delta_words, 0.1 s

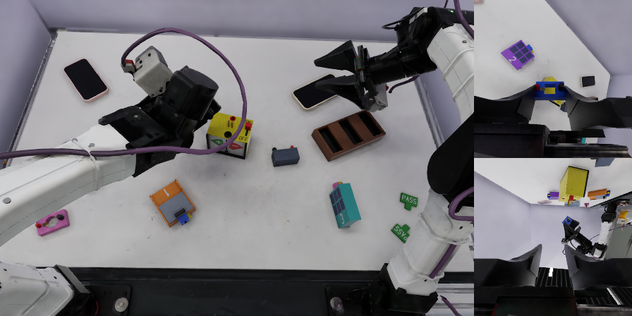R 192 478 429, -82 57 10, -7 7 -99, 54. L -73 523 375, -7 54 84, 79 -48 38, 62. Camera 698, 3 90 44, 100 -3 0

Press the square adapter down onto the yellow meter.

R left 18 down 3 away 2 tipnear 4 cw 1 tipleft 4 close 1 L right 79 up 44 away 37 tipaway 18 ccw 5 tipright 21 close 41
